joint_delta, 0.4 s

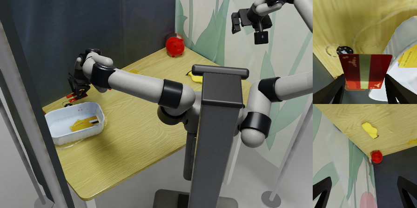R joints -24 127 58 -115 58 -73 -86, 309 -92 440, 47 17 -87, -34 94 1, 89. L joints -112 83 -118 -79 8 28 -74, 243 600 95, -22 24 -94, -72 -69 0, 53. Torso joints 429. Base. Camera -797 80 1031, 73 11 -67, 15 -99 0

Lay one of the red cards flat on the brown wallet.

L556554557566452385509487 B500500500
